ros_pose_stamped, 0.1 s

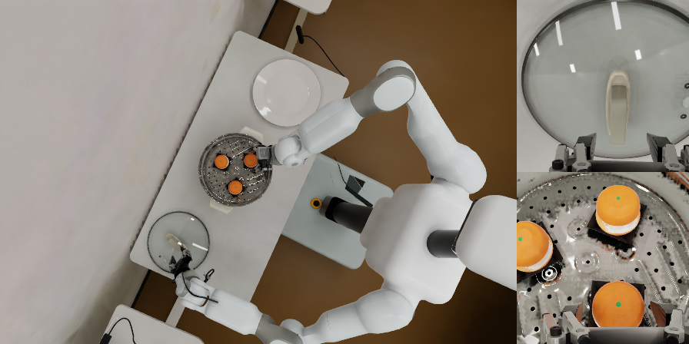R 571 1 196, 36 23 -91, 53 -85 -1, 72. L 677 491 115, 49 -11 -87, 22 98 0, 56. Camera 511 78 1466, 1 -4 -100, -89 -45 1
right_pose: {position: {x: 0.5707, y: 0.0014, z: 0.1962}, orientation: {x: -0.938, y: -0.269, z: -0.207, w: 0.063}}
right_gripper: {position: 0.0723}
left_pose: {position: {x: 0.6775, y: 0.4908, z: 0.1148}, orientation: {x: 0.105, y: 0.960, z: -0.028, w: 0.257}}
left_gripper: {position: 0.0556}

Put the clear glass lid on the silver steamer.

right_pose: {position: {x: 0.5679, y: -0.0017, z: 0.2160}, orientation: {x: -0.938, y: -0.269, z: -0.208, w: 0.063}}
right_gripper: {position: 0.0732}
left_pose: {position: {x: 0.6888, y: 0.4868, z: 0.0951}, orientation: {x: 0.114, y: 0.959, z: -0.031, w: 0.257}}
left_gripper: {position: 0.0547}
